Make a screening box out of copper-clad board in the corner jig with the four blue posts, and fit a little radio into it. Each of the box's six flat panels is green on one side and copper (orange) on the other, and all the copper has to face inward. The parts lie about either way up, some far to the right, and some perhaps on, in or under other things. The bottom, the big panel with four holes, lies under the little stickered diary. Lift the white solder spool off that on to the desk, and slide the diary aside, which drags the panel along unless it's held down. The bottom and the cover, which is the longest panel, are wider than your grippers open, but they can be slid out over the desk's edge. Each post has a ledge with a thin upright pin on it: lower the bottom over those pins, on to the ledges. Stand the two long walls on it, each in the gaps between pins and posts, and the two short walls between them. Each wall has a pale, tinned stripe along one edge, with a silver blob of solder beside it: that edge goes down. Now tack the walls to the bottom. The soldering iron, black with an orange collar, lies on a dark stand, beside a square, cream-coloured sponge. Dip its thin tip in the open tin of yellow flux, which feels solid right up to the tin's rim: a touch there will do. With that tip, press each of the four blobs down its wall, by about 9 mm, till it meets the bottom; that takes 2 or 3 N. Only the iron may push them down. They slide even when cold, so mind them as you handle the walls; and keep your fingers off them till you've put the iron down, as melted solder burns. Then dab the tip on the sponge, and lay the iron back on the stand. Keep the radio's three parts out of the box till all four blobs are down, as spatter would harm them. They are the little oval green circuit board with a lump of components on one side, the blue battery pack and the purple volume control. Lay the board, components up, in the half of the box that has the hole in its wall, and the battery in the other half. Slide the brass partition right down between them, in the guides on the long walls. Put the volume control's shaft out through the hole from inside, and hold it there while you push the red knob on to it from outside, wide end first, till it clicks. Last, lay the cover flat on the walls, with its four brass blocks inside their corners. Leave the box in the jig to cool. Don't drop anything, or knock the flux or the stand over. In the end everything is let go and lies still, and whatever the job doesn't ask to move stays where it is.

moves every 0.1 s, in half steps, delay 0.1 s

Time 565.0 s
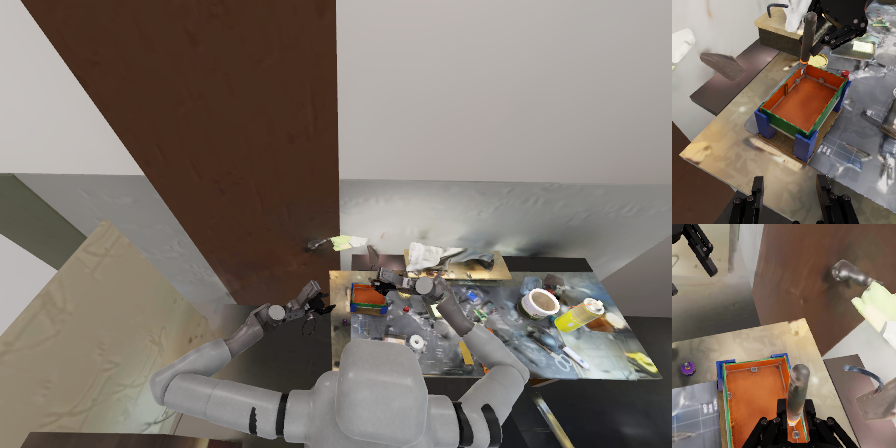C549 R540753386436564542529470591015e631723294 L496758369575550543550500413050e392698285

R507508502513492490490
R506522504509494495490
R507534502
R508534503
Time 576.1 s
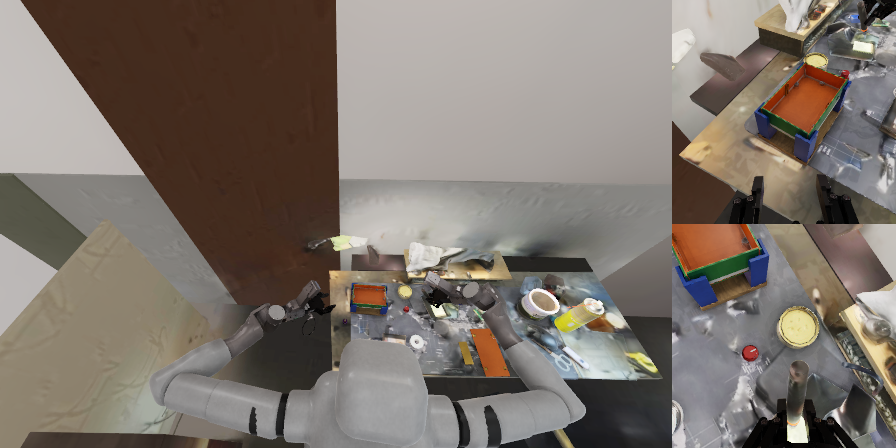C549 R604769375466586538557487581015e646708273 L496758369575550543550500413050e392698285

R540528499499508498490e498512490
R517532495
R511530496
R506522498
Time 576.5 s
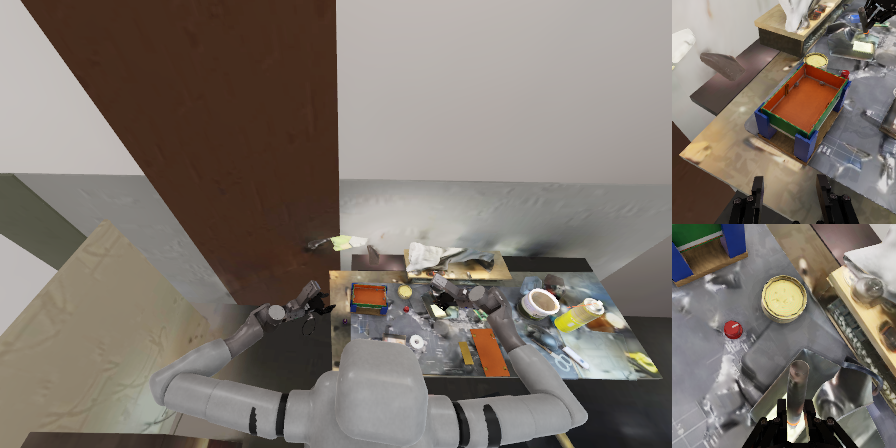C549 R610775375469587538559486579015e646709271 L496758369575550543550500413050e392698285

R502516499
R498512501
R498510501
R499506503
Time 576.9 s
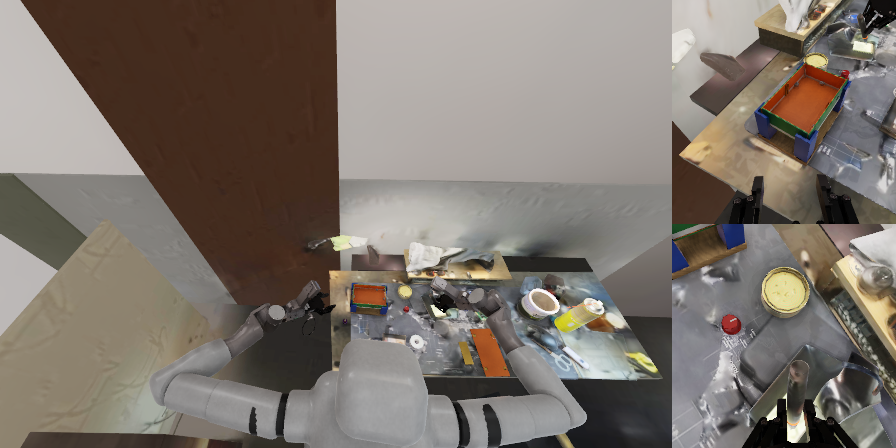C549 R610778375468587538559487579015e646710270 L496758369575550543550500413050e392698285

R498506501
R498506501
R500504500
hold
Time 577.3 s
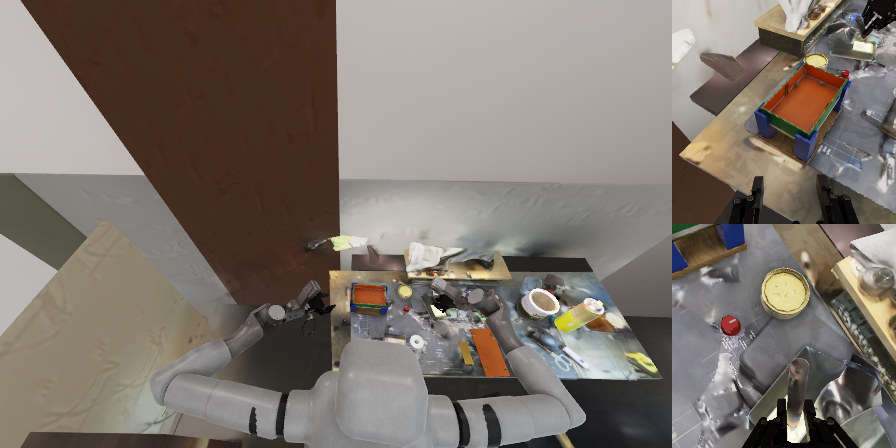C549 R610779375468586539559486579015e645710271 L496758369575550543550500413050e392698285

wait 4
R500504500
R500506500
R500506500
R501504497
R501504497
R501504497
R503504497
R503504497
R501504497
R501504497
R503504497
R503504497
R503504497
R503504497
R503504497
R503494497
R503484497
R504466499499498498490
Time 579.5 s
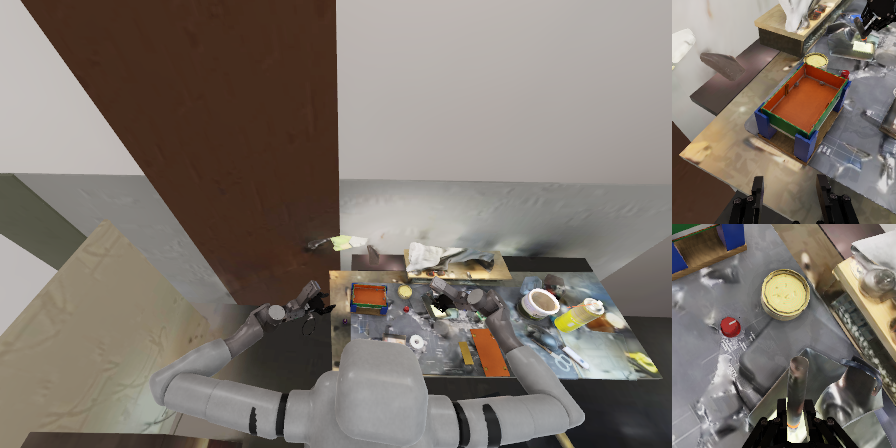C549 R610779375468587538560487579015e646710271 L496758369575550543550500413050e392698285

R501448504503492497490
R509448507510480487490
R514456508514468480490
R519464503515456473490
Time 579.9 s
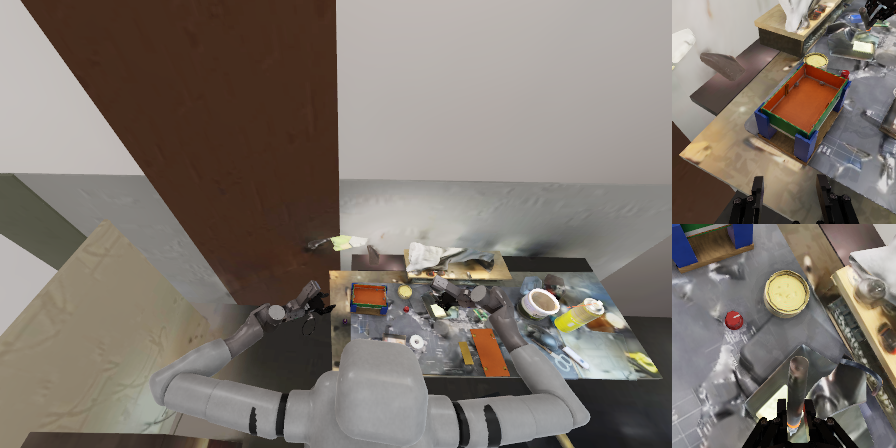C549 R612772374471588537547479586015e646707271 L496758369575550543550500413050e392698285

R522462506517448467490
R526470507518444465490
R525478509518442465490
R528492506517440466490
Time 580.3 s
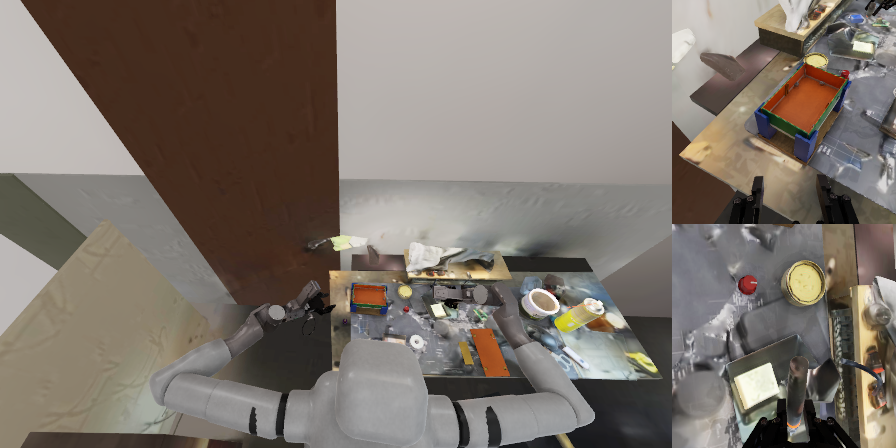C549 R617768375478590537502462592015e647704271 L496758369575550543550500413050e392698285

R528498506515440466490
R530504505513440467490
R529506508514440469490
R527508509514440469490
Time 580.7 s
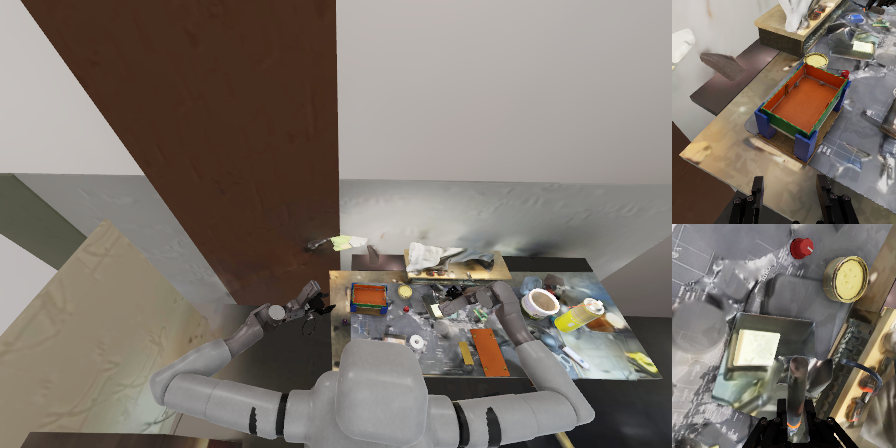C549 R623770376483591537452459578015e647704272 L496758369575550543550500413050e392698285

R526508507511440468490
R524510508508440467490
R523512510508438467490
R521518511507440469490e490524513
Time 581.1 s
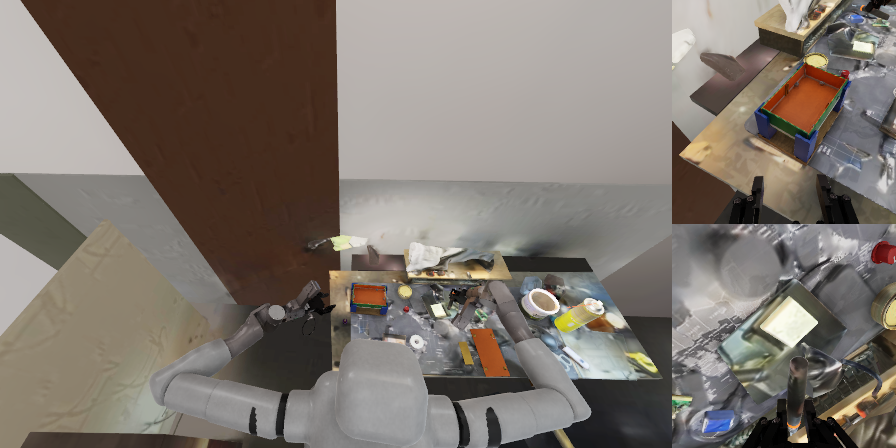C549 R629774377490592537414473544015e646706274 L496758369575550543550500413050e392698285

R521522509505444470490e490524513
R516530509504452473490
R514532508503458475490
R508540505501468480490
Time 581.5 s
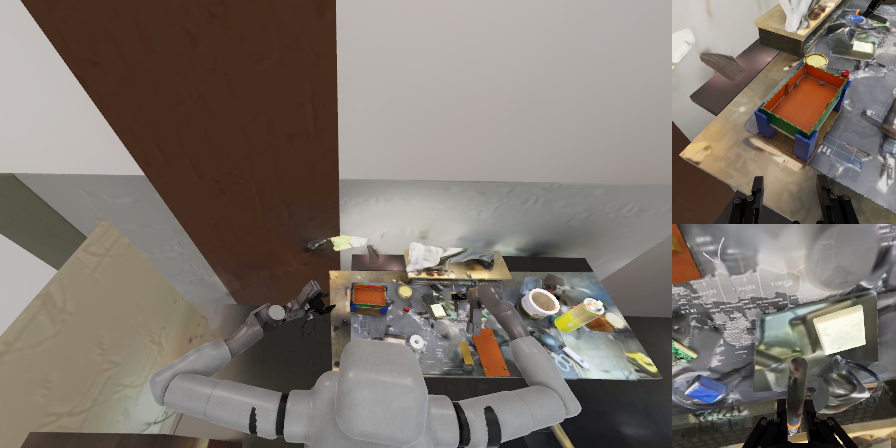C549 R634781378497593537401493509015e645709277 L496758369575550543550500413050e392698285

R508542503500474485490
R502538506501486491490e500492511
R500534504e500494511
R500520506
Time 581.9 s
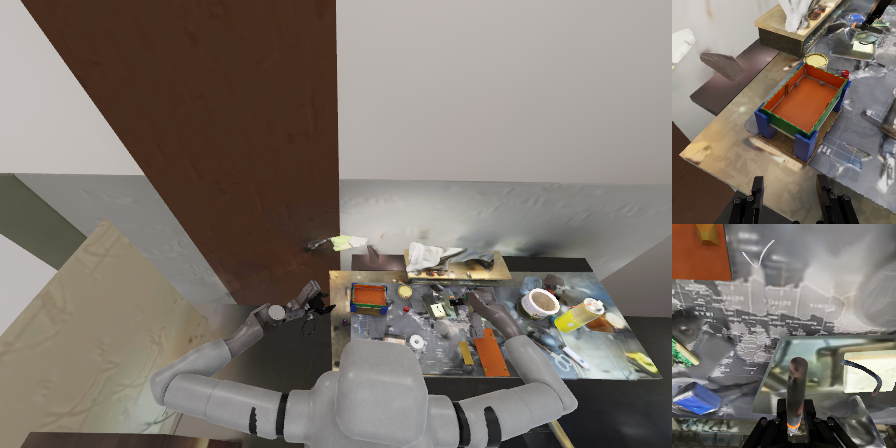C549 R635790378499593536400500497015e644710278 L496758369575550543550500413050e392698285

R500512506
R498506507
R498504505
R497500503
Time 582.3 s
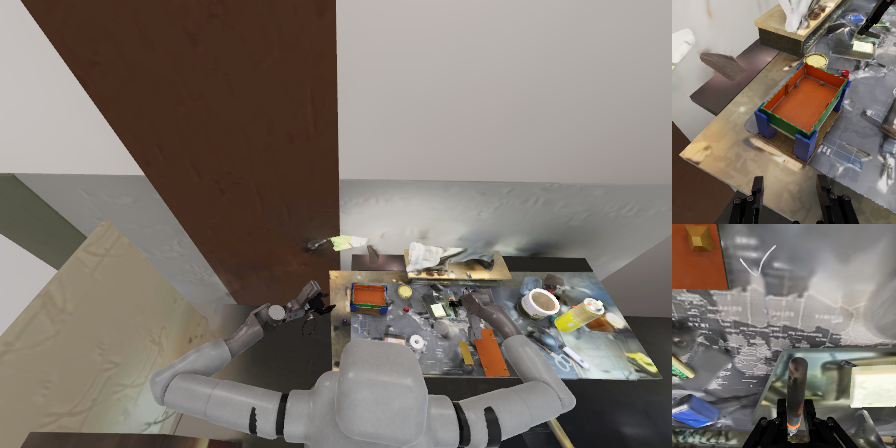C549 R636793378500593536400501497015e644710279 L496758369575550543550500413050e392698285

R497496503
R497496503
R498496505
R498496505
R497496503
R497496503
R497496503
R498496505
R498496505
R497496503
R497496503
R497496503
R498496505503498501514
R498496505503498501513
R497496503501500502511
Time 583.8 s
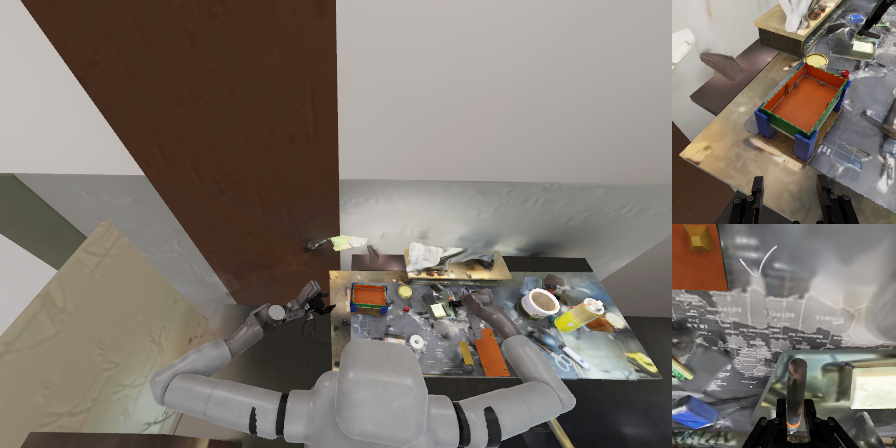C549 R635793378499593536400500496025e644710279 L496758369575550543550500413050e392698285

R500494504
R500494504
R498492505
R497492503
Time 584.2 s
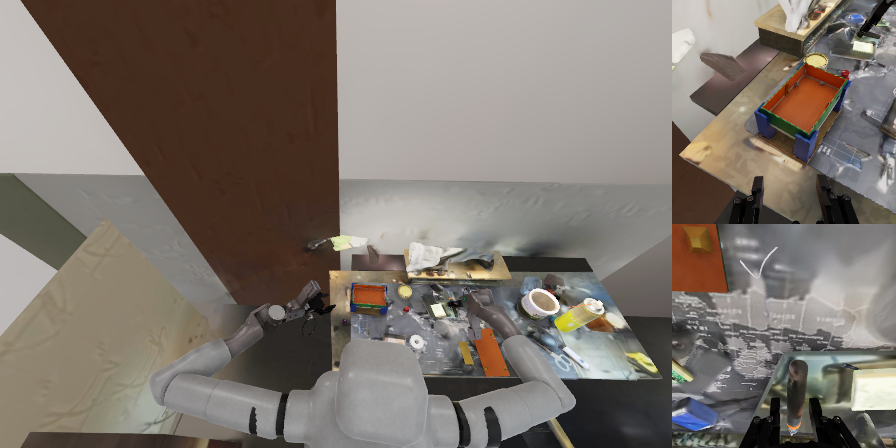C549 R636793378499593536400500497027e644710279 L496758369575550543550500413050e392698285

R497480503
R497466503
R500442506503502501500
R505426507504504500500
R518430508507518508500
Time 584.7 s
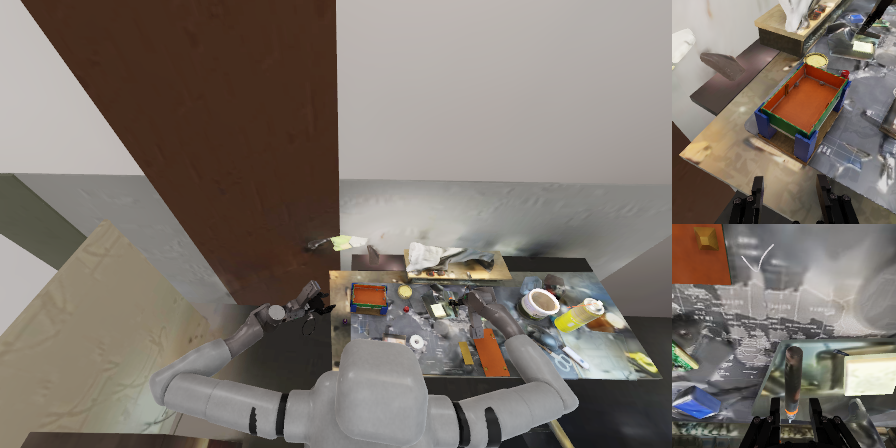C549 R635785378499593536400499498027e645708278 L496758369575550543550500413050e392698285

R529444504508530514500
R544458498506544521500e512470476
R552464497506556526500e513468473
R557472493503562529500
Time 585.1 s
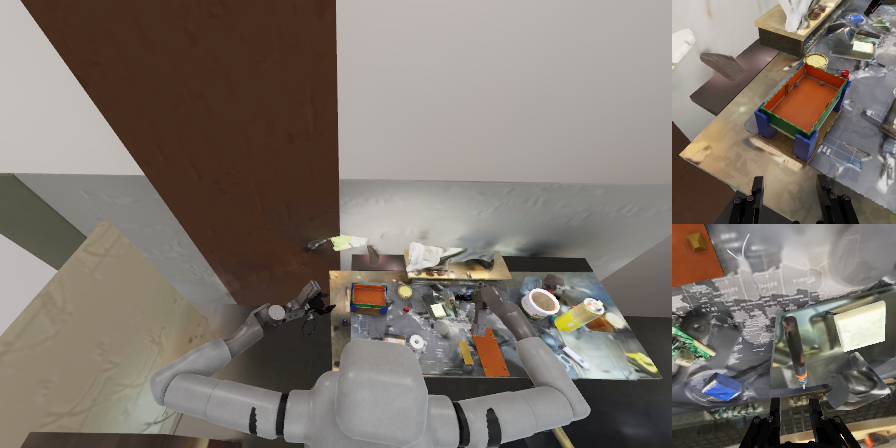C549 R642777378496592540405484528027e647703274 L496758369575550543550500413050e392698285

R548480492502564532500
R543492490500564532507
R536500488498564533507
R532506488494564534508
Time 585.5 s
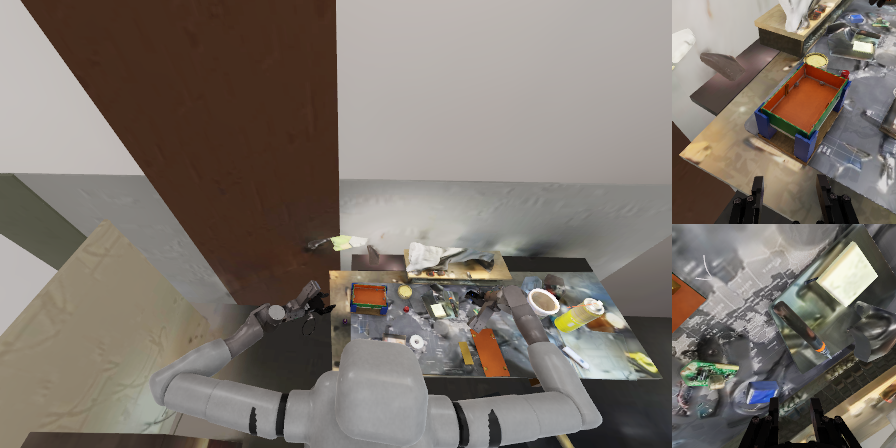C549 R650776376493590542435464567032e648700270 L496758369575550543550500413050e392698285

R529506486494564534505
R528506489494564534506
R527508487492562533505
R523510489492562533506
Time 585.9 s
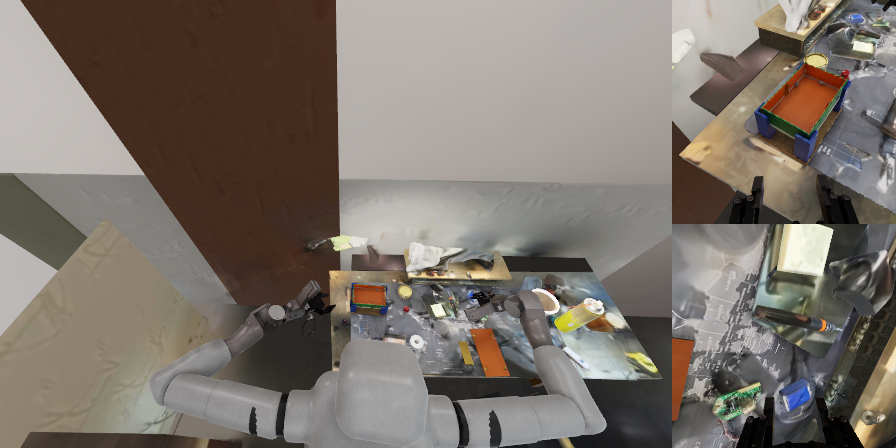C549 R654779373489590541482457589039e648700268 L496758369575550543550500413050e392698285

R523510489492564535500e499512492
R523510489492564535506e499514492
R521514488490562536505
R519514488490560536506
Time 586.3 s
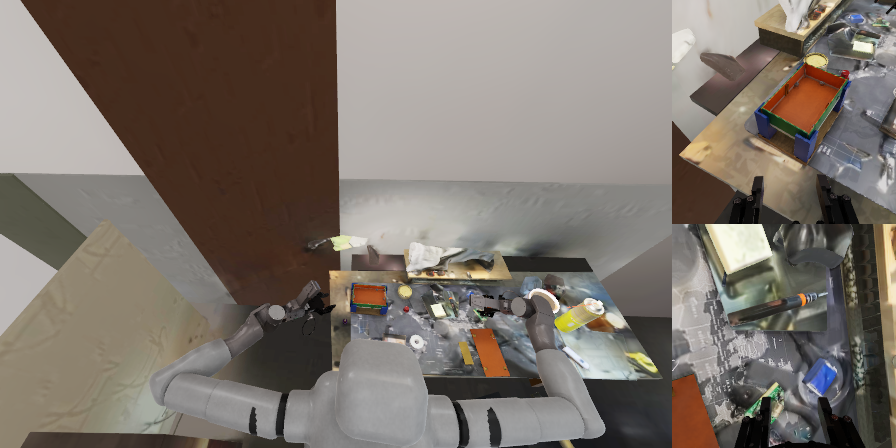C549 R659782370485590541534466587046e648702267 L496758369575550543550500413050e392698285

R520510492493562537500
R519510493493558533500
R519512493493552531500
R514508497494544528500
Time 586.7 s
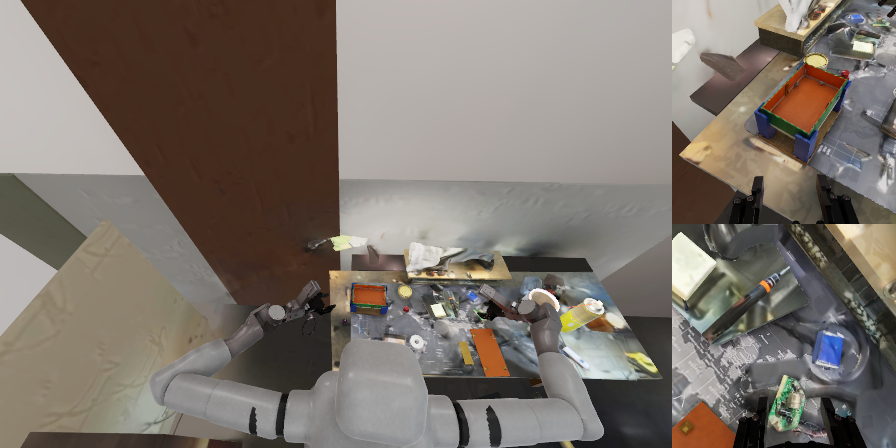C549 R663785368481588543574484566049e648703267 L496758369575550543550500413050e392698285

R514508499494540524500
R509504501497532519500
R507502502500524515500
R505498502499516509500
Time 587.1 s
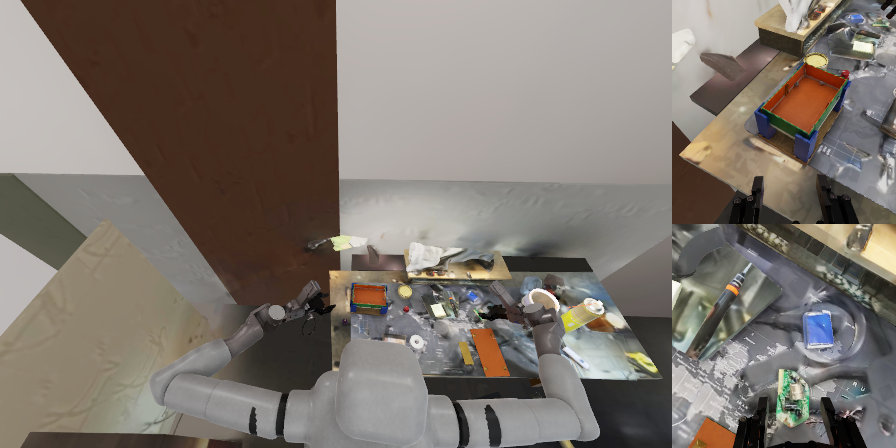C549 R666787367479587545589497546049e647705267 L496758369575550543550500413050e392698285

R503498501500510506500e497512497
R498494505501504504500e497512499
R497496503
R498494505
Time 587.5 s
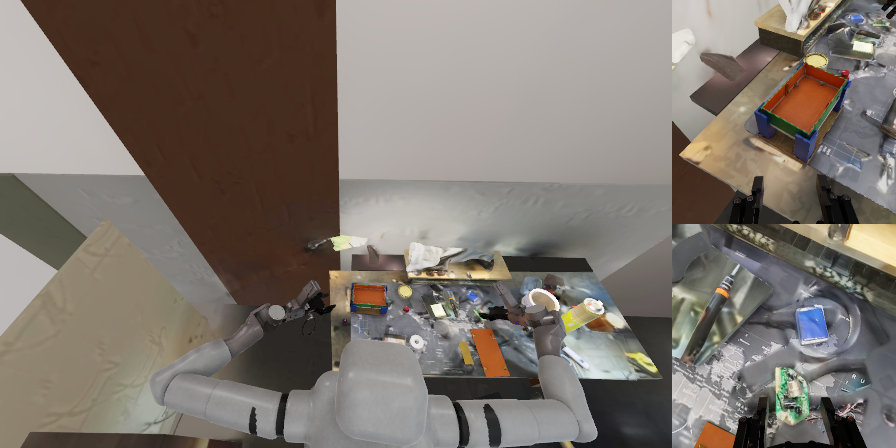C549 R666787367479587545591500542049e647706267 L496758369575550543550500413050e392698285

R498492505
R498492505
R496492506
R498492505
R498492505
R497492508
R497492508
R498492505
R498492505
R498492505
R498490507
R498490505
R498490505
R498492505
R498490507
R498490507
R498504507
R498518507
R497524508
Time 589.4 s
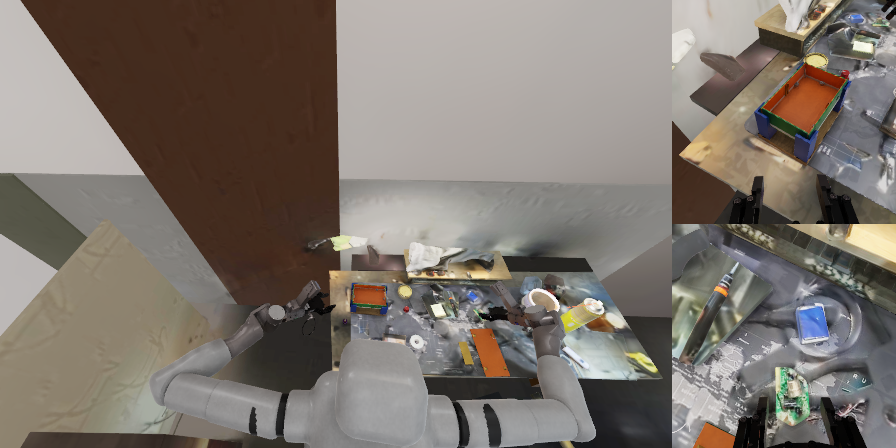C549 R666790367479587545591500542049e647708267 L496758369575550543550500413050e392698285

R497520508
R497512510
R497508508
R497502508
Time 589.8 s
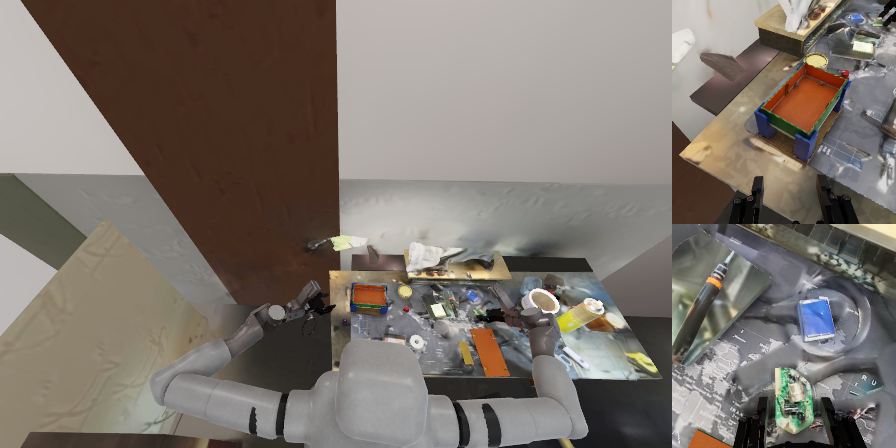C549 R666794367479587545591500542049e646710268 L496758369575550543550500413050e392698285

R498502507
R498500507
R498498505
R498496505503500501460
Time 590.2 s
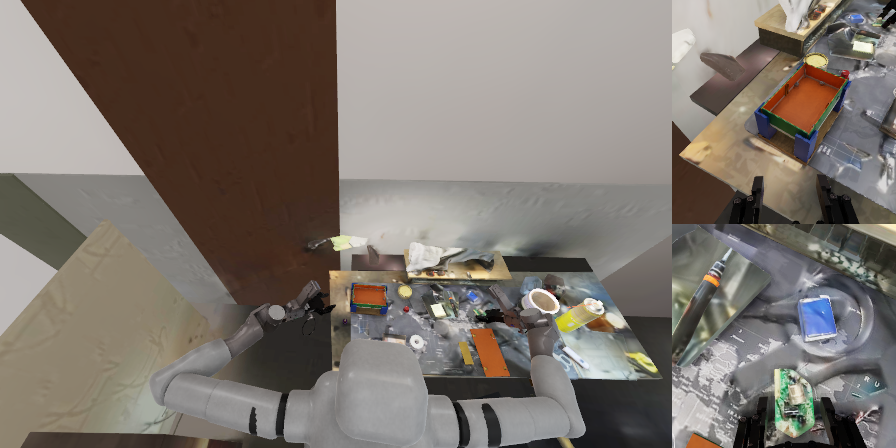C549 R666795367479587545591500542049e645711269 L496758369575550543550500413050e392698285

R498496505503500501460
R498496505503500501462
R498496505503500501466
R498496505501500502466
